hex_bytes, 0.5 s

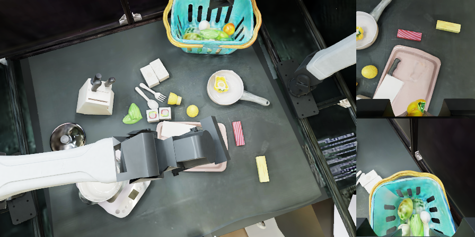R 101 532 455, -63 76 14, 21 0 98, 44. L 16 600 40, 47 87 15, 31 0 -95, 20. Camera 723, 0 97 22, 100 0 0

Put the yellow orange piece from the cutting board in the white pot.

80080080080080080063A5D176F593A207E744FE71
